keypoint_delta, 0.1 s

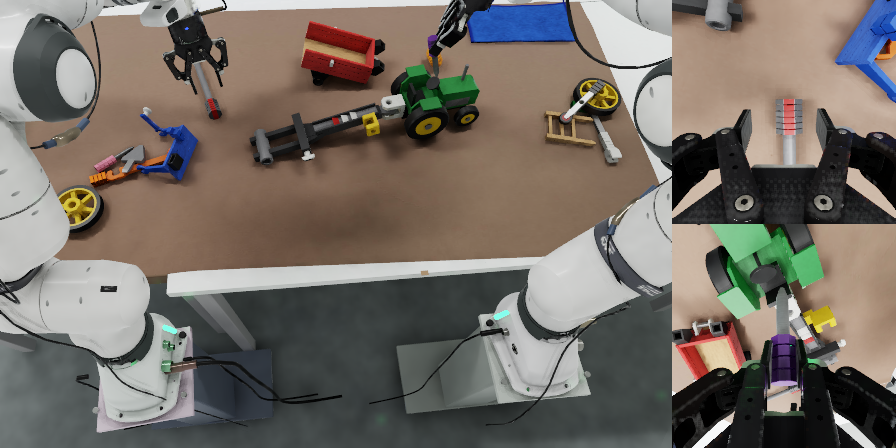R 209 688 753, -40 91 -9, -17 -18 -97, 22. L -300 823 769, 14 93 -35, -93 1 -36, 58. Camera 914, 0 90 44, 100 0 0

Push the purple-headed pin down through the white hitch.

R473512480470482497479493539 L500500500496500498504500501
